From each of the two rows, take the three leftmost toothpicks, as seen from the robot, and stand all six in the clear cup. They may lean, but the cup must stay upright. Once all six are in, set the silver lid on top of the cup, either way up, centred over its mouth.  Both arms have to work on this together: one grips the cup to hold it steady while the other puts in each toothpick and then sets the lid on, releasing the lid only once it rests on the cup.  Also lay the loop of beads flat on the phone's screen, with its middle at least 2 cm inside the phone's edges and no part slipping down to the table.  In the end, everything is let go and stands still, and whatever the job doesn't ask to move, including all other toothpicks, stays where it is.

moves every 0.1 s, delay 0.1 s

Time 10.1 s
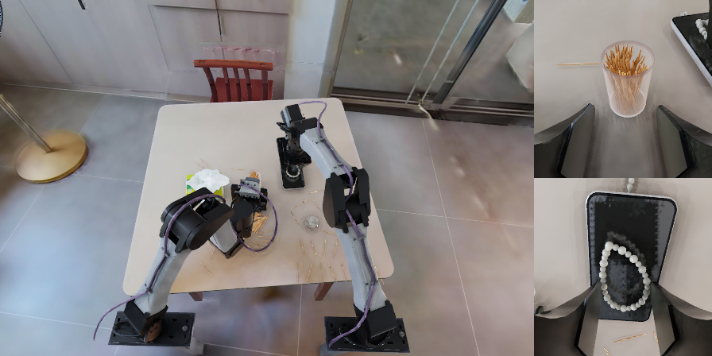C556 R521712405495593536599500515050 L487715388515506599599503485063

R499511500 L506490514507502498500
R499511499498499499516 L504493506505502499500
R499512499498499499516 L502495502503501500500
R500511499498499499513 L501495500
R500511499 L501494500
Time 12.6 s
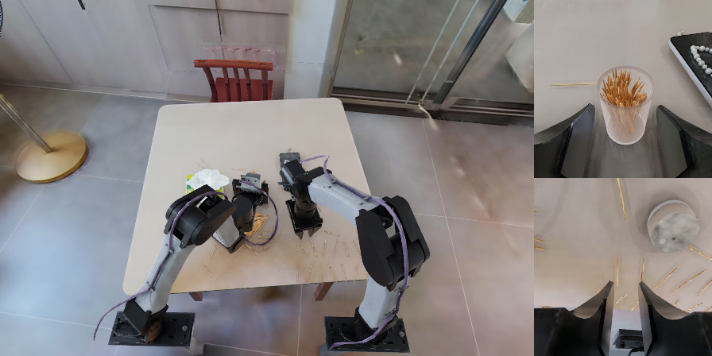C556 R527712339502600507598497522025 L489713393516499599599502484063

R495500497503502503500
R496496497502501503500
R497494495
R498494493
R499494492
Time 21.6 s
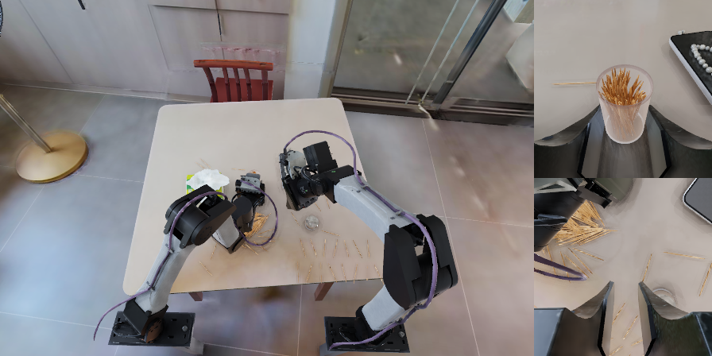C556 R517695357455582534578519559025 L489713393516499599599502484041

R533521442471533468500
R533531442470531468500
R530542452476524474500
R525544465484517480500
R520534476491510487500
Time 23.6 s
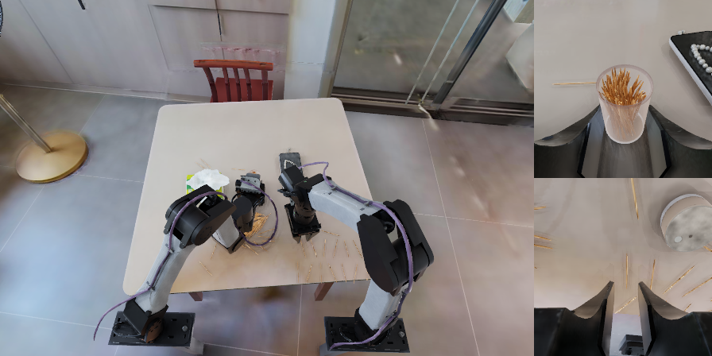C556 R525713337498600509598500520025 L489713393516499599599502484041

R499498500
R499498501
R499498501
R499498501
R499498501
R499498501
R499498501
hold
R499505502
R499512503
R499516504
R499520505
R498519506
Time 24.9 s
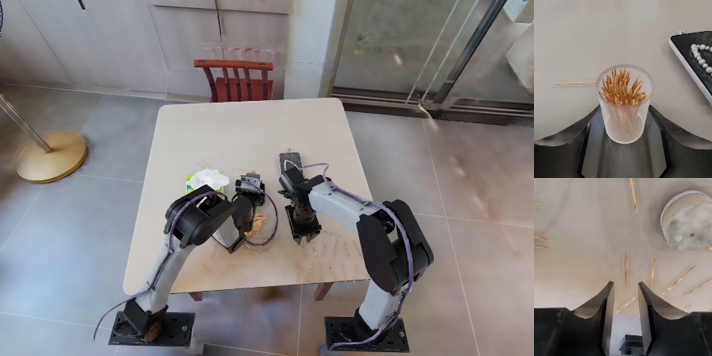C556 R526714337499600508598500520025 L489713393516499599599502484041

R498519506
R499518505
R499518505
R499517505
R499517505
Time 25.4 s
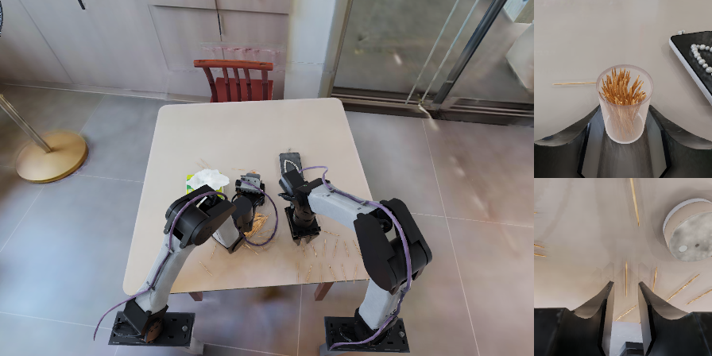C556 R526717337498600509598500520025 L489713393516499599599502484041

R499518504
R500518504
R500516503
R500514503
R500512504
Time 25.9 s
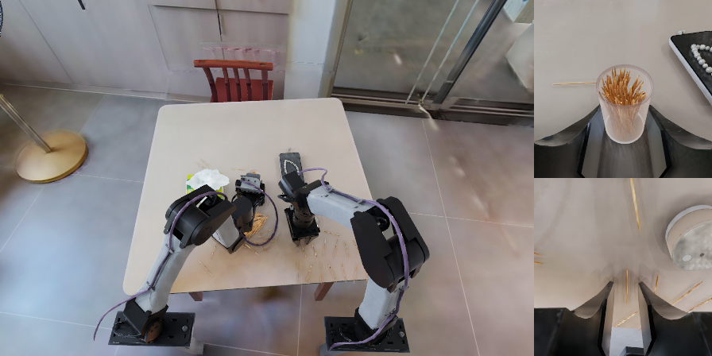C556 R526719337498600509598500520025 L489713393516499599599502484041

R500512503
R500512503
R500512503
R500510502
R500509501
R500509501
R500509501
R500509501
R500509501
R500509501
R500509501
R500509501
R500509501
R500509501
R500509501499499500475
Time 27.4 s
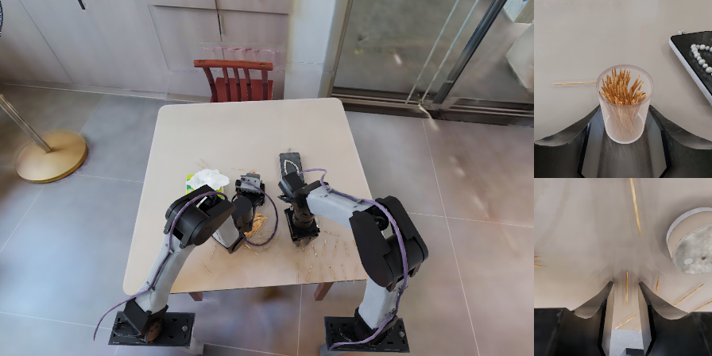C556 R525720337498600509598500520025 L489713393516499599599502484041

R500509501499499500475
R498509501499499500489
R497509501
R497509501
R497509501
R497509501
R497509501
R497509501
R497509501
R497509501
R497509501
R497509501
R497509501
R497509501
R497509501
R497509501
R497509501
R497509501
R497502501
R497496501
R497485501
R497475501
R496471502
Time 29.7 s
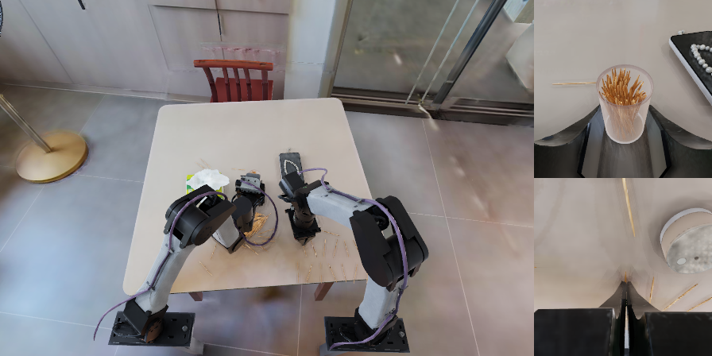C556 R527719338500600509598498521001 L489713393516499599599502484041

R497472501
R498477499
R499480498
R498482499
R497482500
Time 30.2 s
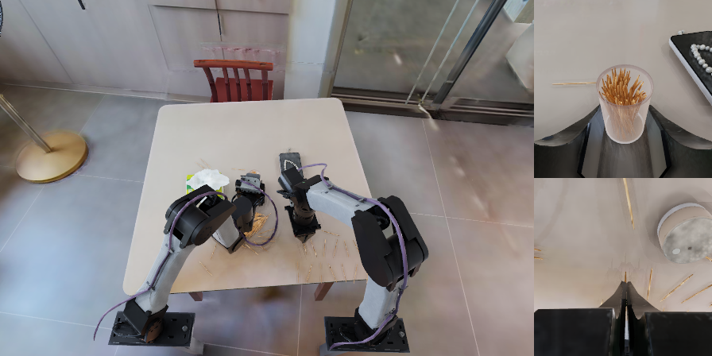C556 R526716338501600508598498521001 L489713393516499599599502484041

R497482501501500503500
R497482502502500503500
R497484502502500503500
R498488502
R499495501
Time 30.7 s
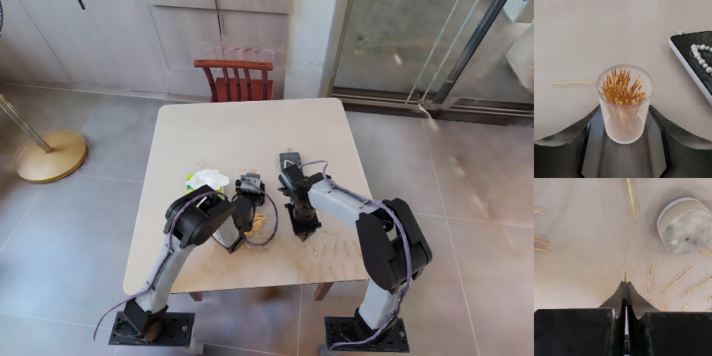C556 R526712338499600509598499521001 L489713393516499599599502484041

hold
hold
hold
hold
R500494500
R500486501
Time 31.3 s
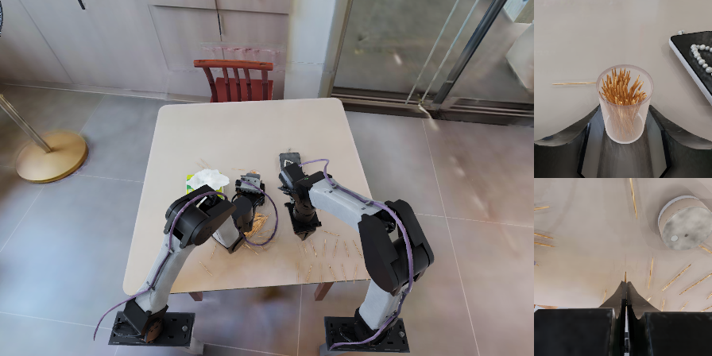C556 R525711338498600509598500521001 L489713393516499599599502484041

R495470510505495505500
R490457518511490510500
R485459529517483516500
R482468537521479521500
R478480543524476523500
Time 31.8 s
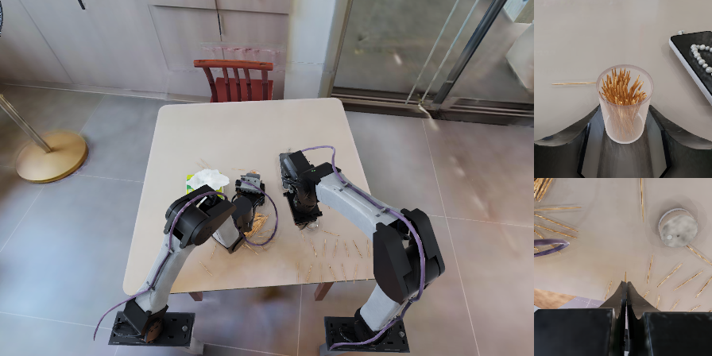C556 R523699343487598518595507530001 L489713393516499599599502484041

R473487548527473525500
R470489549529472526500
R467487551530471528500
R465482553532471529500
R464480554534471530500
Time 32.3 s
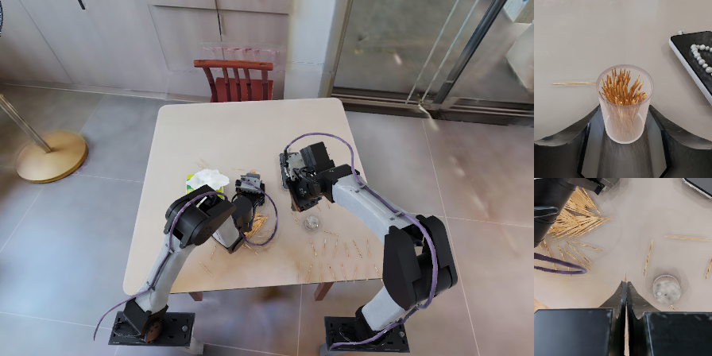C556 R517695358454582534579520558001 L489713393516499599599502484041

R463483553534471529500
R463488552532470529500
R463491548530471527500
R464489545530473526500
R464484543529477523500
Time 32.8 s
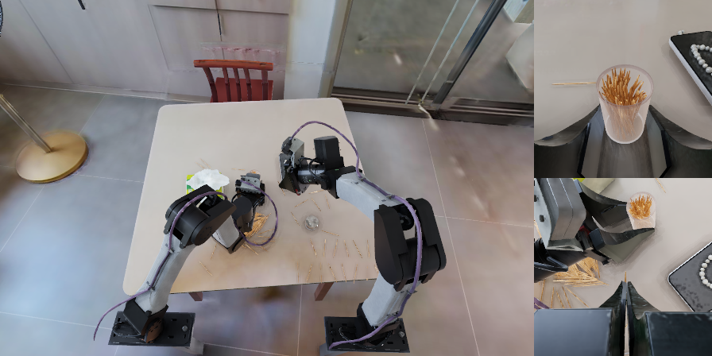C556 R507693375422550536551519584001 L489713393516499599599502484041

R464480542528481520500
R471481533523486516500
R477486524518489512500
R485491515513493508500
R490495511509495506500
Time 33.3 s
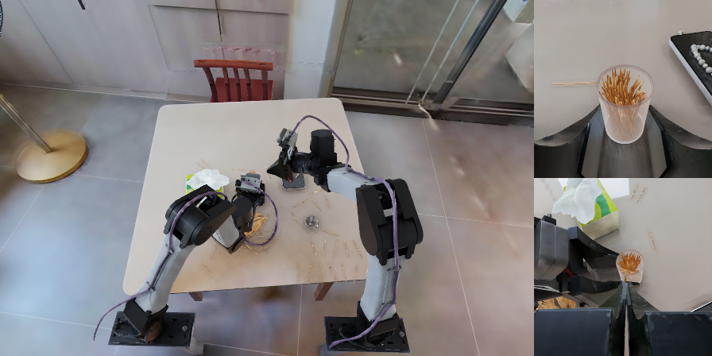C556 R499690387409528530533508594001 L489713393516499599599502484041

R494498507506497504500
R495500506505498503500
R495502506504498503500
R495502506504498503500
R496502506503499502500
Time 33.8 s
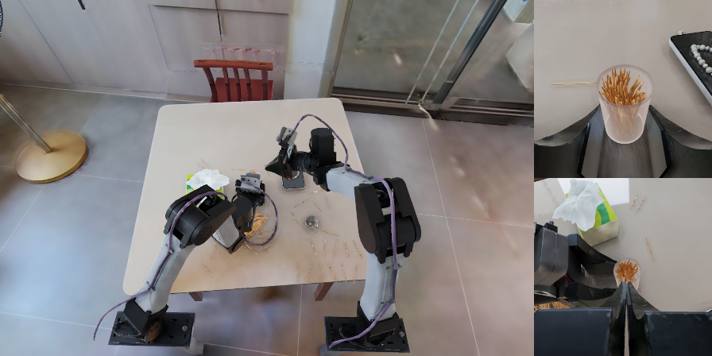C556 R498689388407524529531505595001 L489713393516499599599502484041

R497499504503499502500
R498495503503500501500
R499495503
R499498501
hold
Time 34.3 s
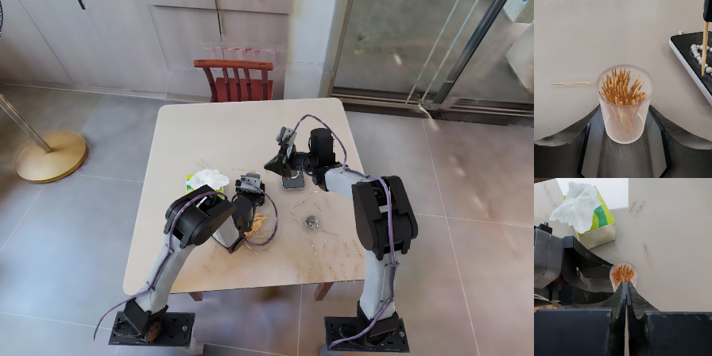C556 R497689389407522529530502595001 L489713393516499599599502484041

hold
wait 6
R494501501
R488501502
R476501506
R468503509
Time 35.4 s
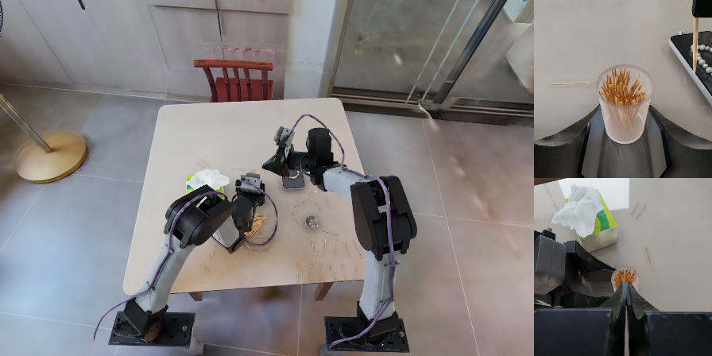C556 R494688389406522528529502596001 L489713393516499599599502484041

R475514509
R486524508
R500530507500503500500
R507532507501503500500
R509526505501503500500
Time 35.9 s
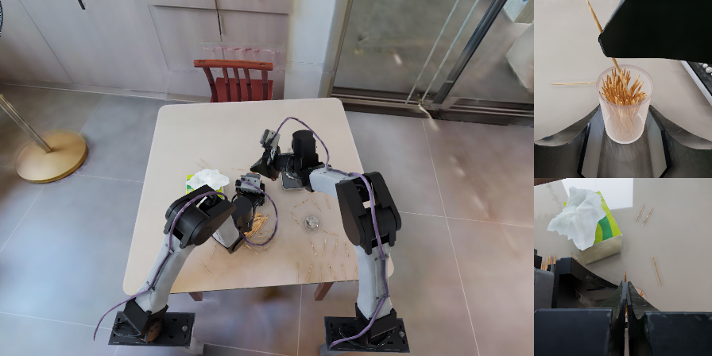C556 R485694390406522526528503596001 L489713393516499599599502484041

R510523503
R508516502
R508512502
R508511502
R508512502
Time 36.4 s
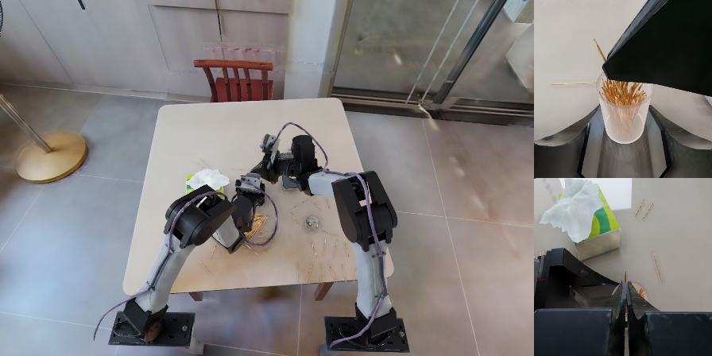C556 R485697390406521527528502596001 L489713393516499599599502484041

R508512501
R508513501
R508511502499502499514
R506507503499502500511
R503502502500501500508
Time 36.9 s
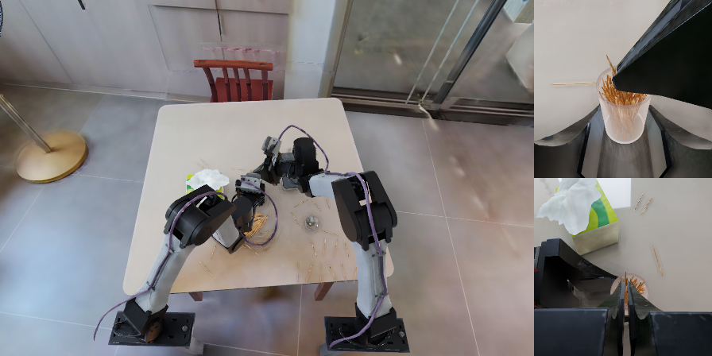C556 R487700390407522528529503596007 L489713393516499599599502484041

hold
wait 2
R505496498
R512493496
R530486488498502498500
R545475481497503496500
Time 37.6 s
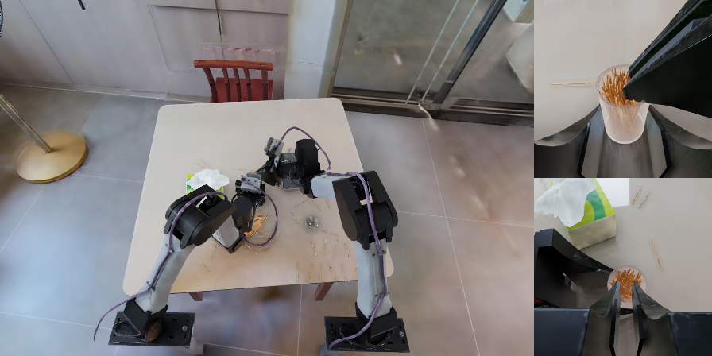C556 R489702390407523529530503595012 L489713393516499599599502484041

R555475468489510488513
R553475459484514482513
R541481452480517478508
R535493449477519475500
R534507447473521473500
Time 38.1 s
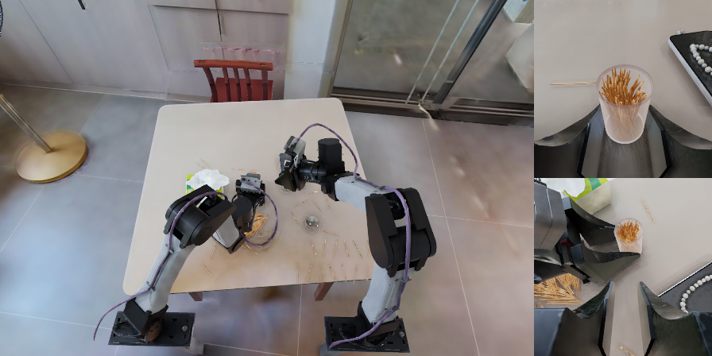C556 R509692379420543542550511586024 L489713393516499599599502484041

R534515443469522471500
R536514441468524471500
R538508441469525471500
R539500444472526471500
R539493447474526472500
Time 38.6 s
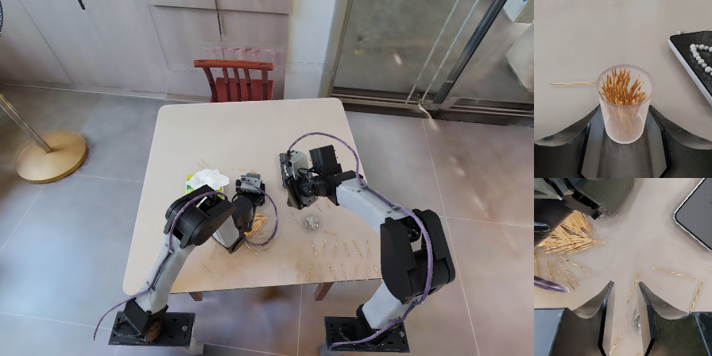C556 R518700362448577537574518565024 L489713393516499599599502484041

R539493447475526472500
R540495445474526472500
R538503447476524474500
R536511449477523475500
R527522462483516481500
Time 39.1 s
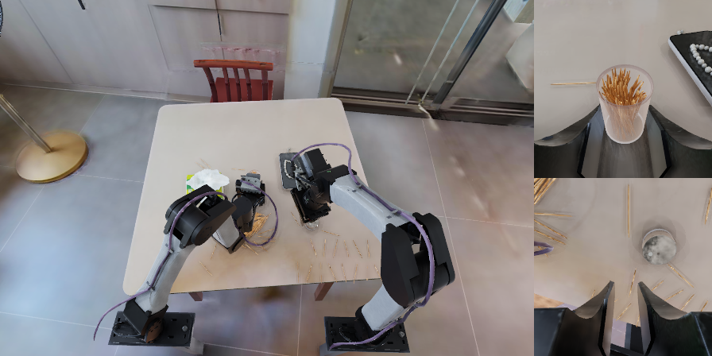C556 R529702346483596521593509536024 L489713393516499599599502484041

R519531471487510487500
R513528478491505492500
R507519485495502495500
R503507494498501497500
R502501495
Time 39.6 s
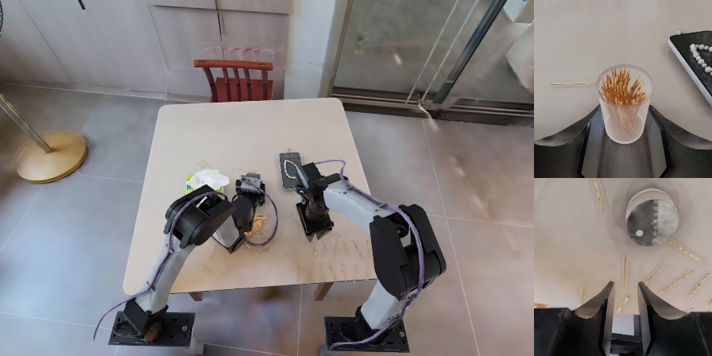C556 R534712339496599510597502524024 L489713393516499599599502484041

R502499493498499497500
R503499491497499497500
R503499491497499497500
R503499490497499497500
R503499491497499498500
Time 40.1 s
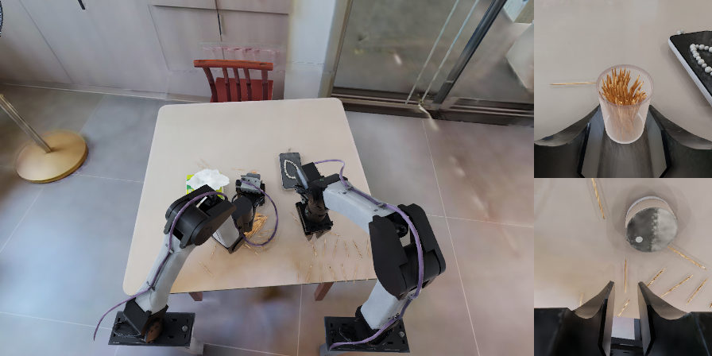C556 R533712339496599511597501524024 L489713393516499599599502484041

R503499493497500498500
R504499493497500498500
R503499494
R502499495
R501499497
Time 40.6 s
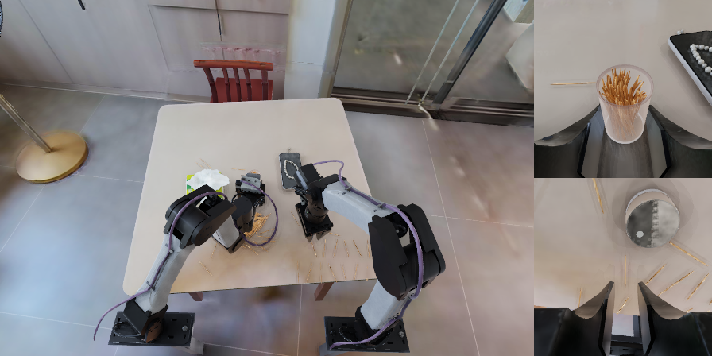C556 R534712338498600509597500525024 L489713393516499599599502484041

hold
hold
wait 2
R499506502
R498513504
R498517504
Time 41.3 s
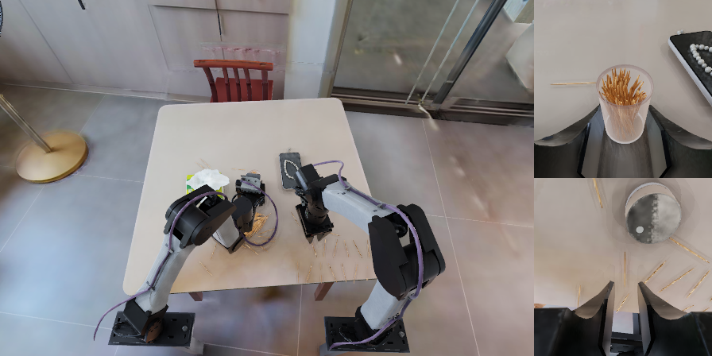C556 R534713337498600508597500525024 L489713393516499599599502484041

R497520505
R497516506
R496512508503500502500
R496510508504500502500
R496510507503500502500
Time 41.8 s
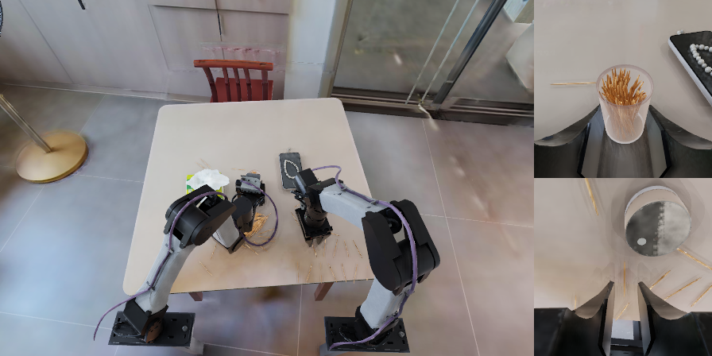C556 R534717336499600506597499525024 L489713393516499599599502484041

R497511506
R497511506
R497510506
R497510506
R497508506
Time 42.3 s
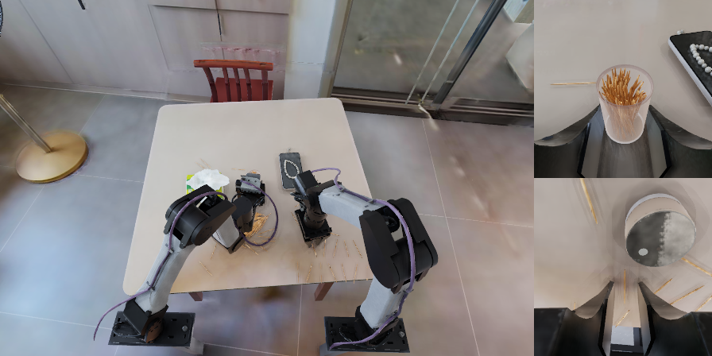C556 R534720337499600507597500525024 L489713393516499599599502484041

R497507505
R498507504
R498507504
R498507504502500501476
R498507504502500501476
R497506504501500502489
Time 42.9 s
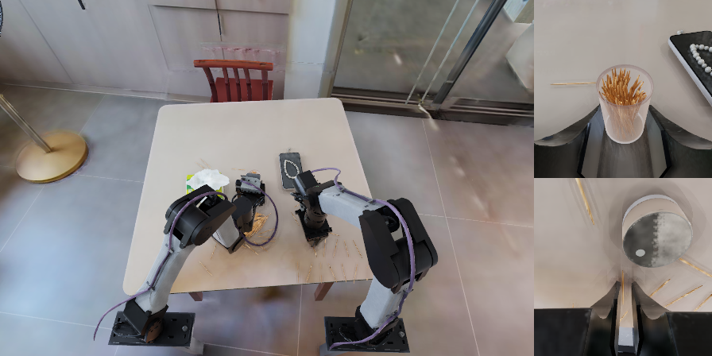C556 R535720337500600507597498525006 L489713393516499599599502484041

R494506504501500503500
R495506503
R495506503
R495506504
R495506504
R496499503
R496491503
R493470506502498504500
R491449509504497506500
R481433522511490512500
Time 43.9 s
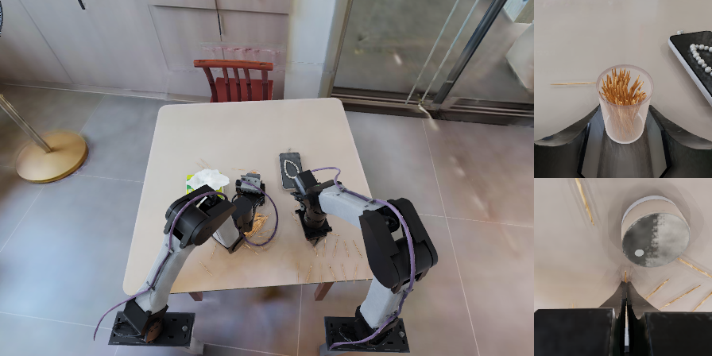C556 R534717338499600508597499525001 L489713393516499599599502484041

R476423529518484518500
R471432534522479523500
R469445537524475525500
R466458541526474526500
R463460549530473528500
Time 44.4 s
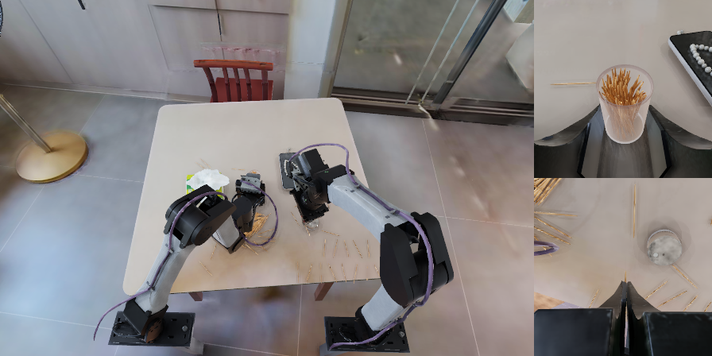C556 R525701348476594523590512542001 L489713393516499599599502484041

R460459553533472530500
R459458552534472530500
R457458552535471531500
R456460552535471531500
R453465553534471530500
